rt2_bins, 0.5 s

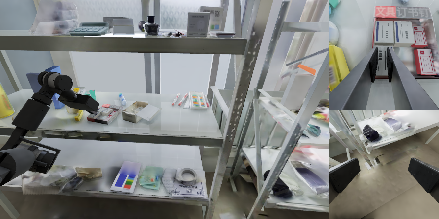R 628 -387 -221, 76 0 -65, -1 -100 -2, 86. L 587 731 41, 59 14 -79, 23 -97 0, 13. Base. Head 30 29. Camera 130 33 464, 77 43 -48, 49 -87 1

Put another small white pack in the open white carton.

0 128 128 128 128 128 128 0 131 118 128 128 128 128 224 128 128 128 128 128
